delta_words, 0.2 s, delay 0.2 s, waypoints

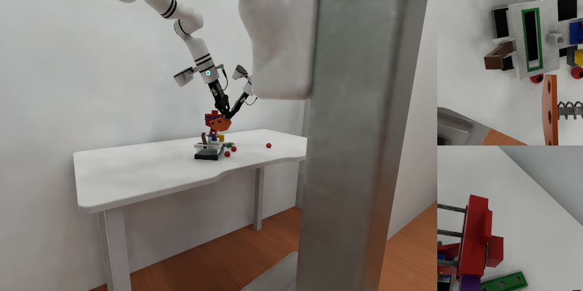R 59 119 1091, -51 79 35, 17 -31 94, 22. L 35 93 834, 41 89 18, 30 -32 90, 4. Camera 273, 0 24 97, 100 0 0

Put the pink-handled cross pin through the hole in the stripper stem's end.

R right 7 down 23 near 2 tipnear 9 cw 15 close 1 L left 18 up 1 away 15 tipnear 8 ccw 4 tipleft 14 close 4
